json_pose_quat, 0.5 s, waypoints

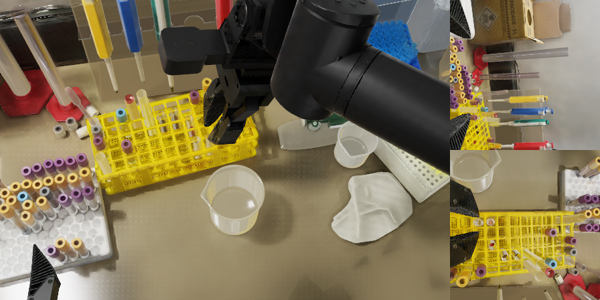R 538 -38 95, -4 33 -94, 100 8 -1, 22. L 385 234 219, 97 -12 -23, -14 -99 -4, 95. Camera 165 6 833, 41 -7 -91, -16 -99 0
{"right": {"position": [0.538, -0.038, 0.095], "rotation": [0.128, -0.668, -0.725, -0.113], "gripper": 0.022}, "left": {"position": [0.385, 0.234, 0.219], "rotation": [0.027, 0.781, -0.065, 0.620], "gripper": 0.095}}

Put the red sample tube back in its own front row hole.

{"right": {"position": [0.570, -0.012, 0.099], "rotation": [0.129, -0.665, -0.726, -0.118]}}
